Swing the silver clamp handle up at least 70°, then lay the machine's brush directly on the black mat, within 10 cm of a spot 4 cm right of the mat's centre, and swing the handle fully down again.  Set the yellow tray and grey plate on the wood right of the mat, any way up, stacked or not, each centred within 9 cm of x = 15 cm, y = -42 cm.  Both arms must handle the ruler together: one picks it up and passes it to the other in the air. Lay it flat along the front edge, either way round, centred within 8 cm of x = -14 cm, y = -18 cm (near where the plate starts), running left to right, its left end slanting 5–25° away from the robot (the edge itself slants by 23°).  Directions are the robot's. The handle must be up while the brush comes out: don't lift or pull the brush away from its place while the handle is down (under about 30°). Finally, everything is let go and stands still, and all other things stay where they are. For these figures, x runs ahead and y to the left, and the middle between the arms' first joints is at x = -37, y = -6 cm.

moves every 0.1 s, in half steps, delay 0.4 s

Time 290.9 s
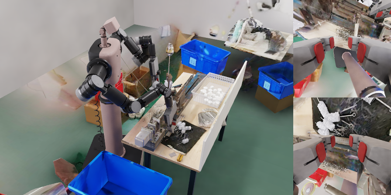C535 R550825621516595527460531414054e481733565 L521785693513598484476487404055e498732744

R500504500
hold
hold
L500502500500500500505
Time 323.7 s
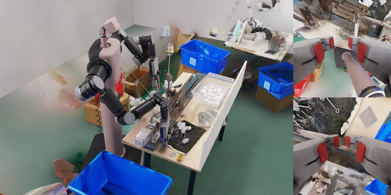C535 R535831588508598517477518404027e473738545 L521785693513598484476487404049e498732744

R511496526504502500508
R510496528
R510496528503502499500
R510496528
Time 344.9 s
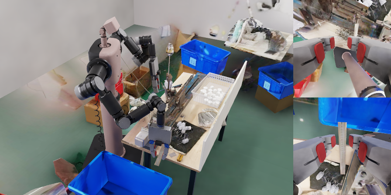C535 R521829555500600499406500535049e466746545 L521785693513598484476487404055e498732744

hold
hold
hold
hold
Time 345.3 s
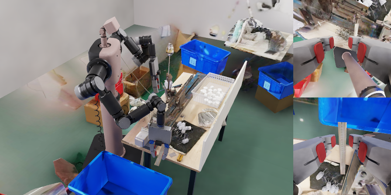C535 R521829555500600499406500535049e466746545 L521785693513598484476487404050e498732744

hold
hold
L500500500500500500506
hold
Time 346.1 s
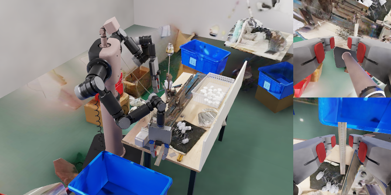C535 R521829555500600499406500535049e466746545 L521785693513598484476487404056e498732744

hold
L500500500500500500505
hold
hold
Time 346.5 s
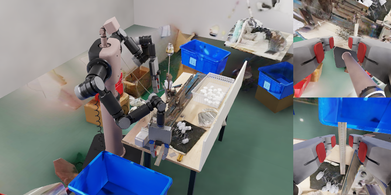C535 R521829555500600499406500535049e466746545 L521785693513598484476487404049e498732744

hold
hold
L500500500500500500507
hold
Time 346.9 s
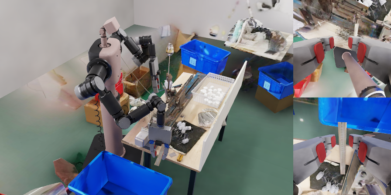C535 R521829555500600499406500535049e466746545 L521785693513598484476487404054e498732744

hold
hold
hold
L500500500500500500505
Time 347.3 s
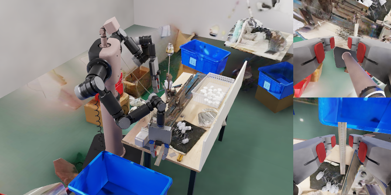C535 R521829555500600499406500535049e466746545 L521785693513598484476487404055e498732744

hold
L500500500500500500505
hold
hold
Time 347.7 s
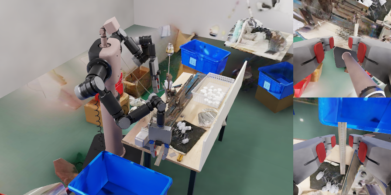C535 R521829555500600499406500535049e466746545 L521785693513598484476487404049e498732744

hold
hold
L500500500500500500507
hold
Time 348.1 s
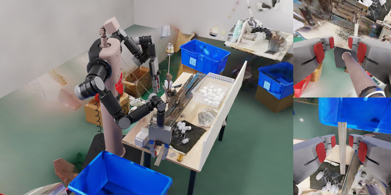C535 R521829555500600499406500535049e466746545 L521785693513598484476487404054e498732744

hold
hold
R500502500
R500504500 L500500500500500500506
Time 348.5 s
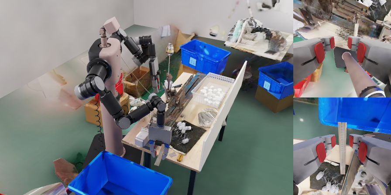C535 R521829555500600499406500535049e466746545 L521785693513598484476487404056e498732744

R500506500
R500506500
R498506499
R498504499502498501500
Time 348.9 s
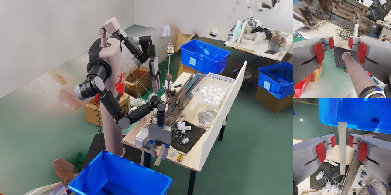C535 R521829555500600499406500535049e466746545 L521785693513598484476487404050e498732744

R498504499
R498504499
R500504500 L500500500500500500507
R500506500
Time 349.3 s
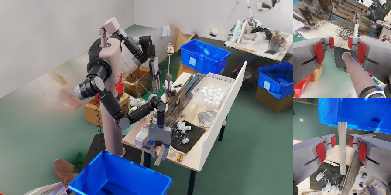C535 R521830555500600499406500535049e466746545 L521785693513598484476487404054e498732744

R500506500
R498504499
R498504499
R500506500 L500500500500500500505
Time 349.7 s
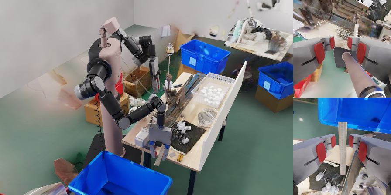C535 R522831555500600500406500535049e466747545 L521785693513598484476487404056e498732744

R500506500
R498504499 L500500500500500500506
R498504499
R500504500
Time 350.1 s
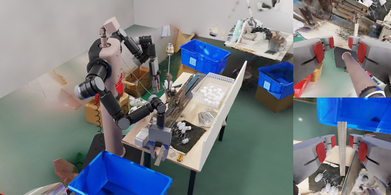C535 R521832555500600500406500535049e465747545 L521785693513598484476487404049e498732744

R500506500500498500500
R498506499
R498506499 L500500500500500500506
R500504500
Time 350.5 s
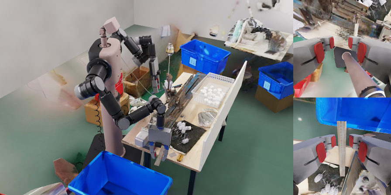C535 R521833555499600500406499535049e465747544 L521785693513598484476487404054e498732744

R500504500
R498504499
R498504499
R500506500 L500500500500500500506
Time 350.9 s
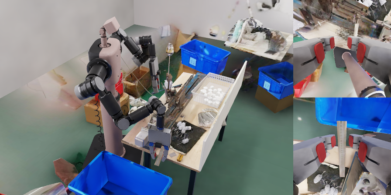C535 R521834555499600500406499534049e465748544 L521785693513598484476487404055e498732744

R500506500
R500506500 L500500500500500500505
R500506500
R500504500
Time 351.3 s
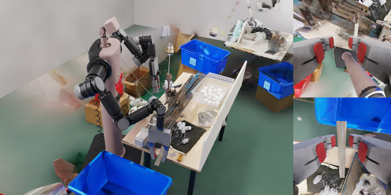C535 R521835555500600500406500534049e464748544 L521785693513598484476487404049e498732744

R500504500
R501506498
R498506499 L500500500500500500505
R498506499
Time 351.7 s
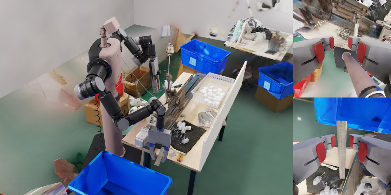C535 R521836555499600500406499534049e464748544 L521785693513598484476487404055e498732744

R500506500
R500504500
R500504500
R500506500 L500500500500500500507
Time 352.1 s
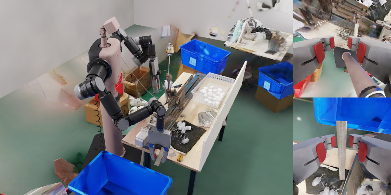C535 R521837555500600500406499534049e464748544 L521785693513598484476487404054e498732744

R500506500
R500506500
R500504500
R500504500
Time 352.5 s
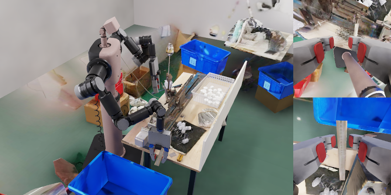C535 R521838555500600500406500534049e464749545 L521785693513598484476487404050e498732744

L500500500500500500505
hold
L499500502500500500505
hold
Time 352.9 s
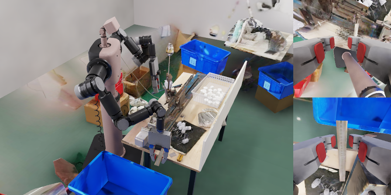C535 R521839555500600500406500534049e464749545 L521785693513598484476487404055e498732744

hold
hold
hold
L500500500500500500506
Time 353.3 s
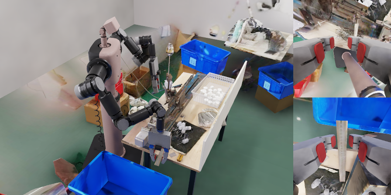C535 R521839555499600500406499534049e464749545 L521785693513598484476487404054e498732744

hold
hold
hold
hold
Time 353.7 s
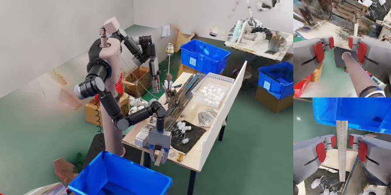C535 R521839555499600500406499534049e464749545 L521785693513598484476487404050e498732744

R500500500501500498484 L500500500500500500506
R500500500501500498484
L500500500500500500505
hold
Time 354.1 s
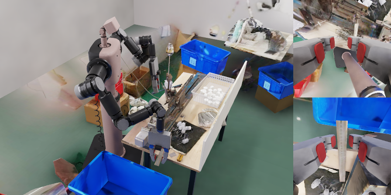C535 R521839555499600500406499534049e463749545 L521785693513598484476487404055e498732744

hold
hold
hold
L500500500500500500506
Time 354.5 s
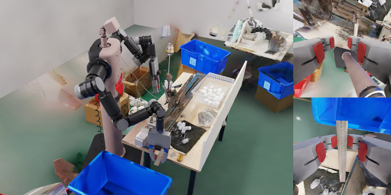C535 R521839555500600500406500534033e463749544 L521785693513598484476487404053e498732744

hold
hold
hold
hold
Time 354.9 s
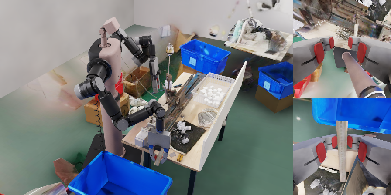C535 R521839555500600500406500534033e463749544 L521785693513598484476487404050e498732744

L500500500500500500506
hold
L500500500500500500505
hold
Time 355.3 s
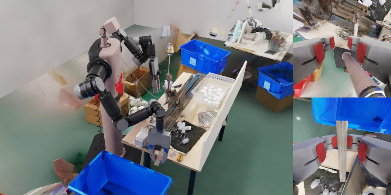C535 R521839555500600500406500534033e463749544 L521785693513598484476487404055e498732744

hold
hold
hold
L500500500500500500507
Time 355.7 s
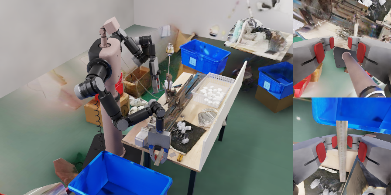C535 R521839555500600500406500534033e463749544 L521785693513598484476487404053e498732744

hold
hold
hold
hold
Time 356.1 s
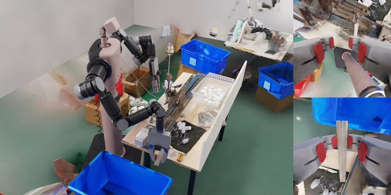C535 R521839555500600500406500534033e463749544 L521785693513598484476487404051e498732744

L500500500500500500505
hold
L500500500500500500506
hold
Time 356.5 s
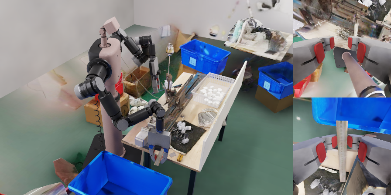C535 R521839555500600500406500534033e463749544 L521785693513598484476487404056e498732744

hold
hold
hold
L501500498500500500506
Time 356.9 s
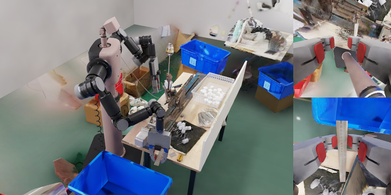C535 R521839555500600500406500534033e463749544 L521785693513598484476487404054e498732744

hold
hold
hold
hold
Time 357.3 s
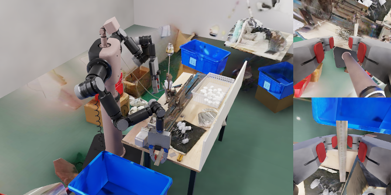C535 R521839555500600500406500534033e463749544 L521785693513598484476487404050e498732744

L500500500500500500506
hold
L500500500500500500505
hold
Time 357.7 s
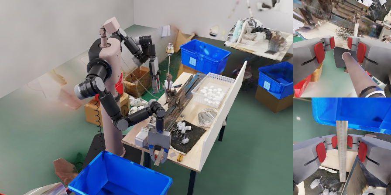C535 R521839555500600500406500534033e463749544 L521785693513598484476487404055e498732744

hold
hold
R500500500500498500489
R500500500500500500489 L500500500500500500506
